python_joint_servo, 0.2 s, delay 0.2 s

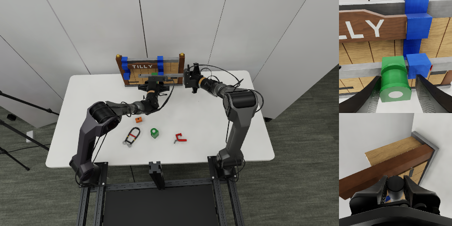R joints 4 111 -56 -52 -31 -39, 486 -181 149, 77 46 -44, -51 2 -86, 26. L joints -50 125 -74 -67 -45 42, 460 -1 149, 94 -9 -33, -10 -99 -1, 46. Camera -171 -48 936, 47 -2 -88, -5 -100 0
right.servo_j([0.062, 1.930, -0.982, -0.911, -0.544, -0.680])
right.gripper.move(0.026)
left.servo_j([-0.868, 2.177, -1.284, -1.162, -0.777, 0.735])
left.gripper.move(0.046)

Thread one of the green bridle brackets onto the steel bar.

right.servo_j([0.067, 1.942, -0.993, -0.912, -0.550, -0.684])
right.gripper.move(0.023)
left.gripper.move(0.045)
